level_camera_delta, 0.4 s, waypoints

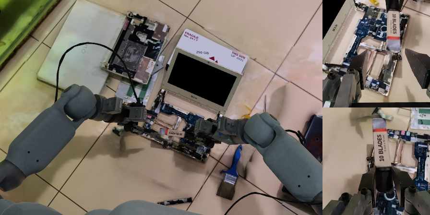R 86 1342 267, -66 74 11, 17 1 99, 23. L -23 1307 297, 71 71 -5, -8 1 -100, 50. Camera 1467, 0 97 26, 100 0 0

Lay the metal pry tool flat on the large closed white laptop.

R492499514501494500484 L500500500500500500501
